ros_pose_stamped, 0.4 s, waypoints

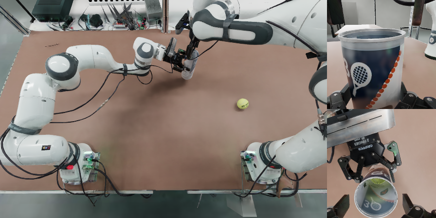R 526 -135 277, 0 1 -100, 87 -49 0, 86. L 520 -141 177, -24 -94 -25, -97 25 0, 74. Camera -54 19 936, 35 1 -94, 0 -100 -1
right_pose: {position: {x: 0.5261, y: -0.1350, z: 0.2767}, orientation: {x: -0.863, y: -0.505, z: -0.003, w: 0.001}}
right_gripper: {position: 0.0856}
left_pose: {position: {x: 0.5204, y: -0.1413, z: 0.1767}, orientation: {x: 0.485, y: -0.625, z: 0.374, w: 0.484}}
left_gripper: {position: 0.0744}

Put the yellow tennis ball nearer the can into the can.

right_pose: {position: {x: 0.5009, y: -0.1772, z: 0.2806}, orientation: {x: -0.862, y: -0.507, z: -0.001, w: 0.001}}
right_gripper: {position: 0.0858}
left_pose: {position: {x: 0.5205, y: -0.1413, z: 0.1766}, orientation: {x: 0.485, y: -0.625, z: 0.374, w: 0.484}}
left_gripper: {position: 0.0344}
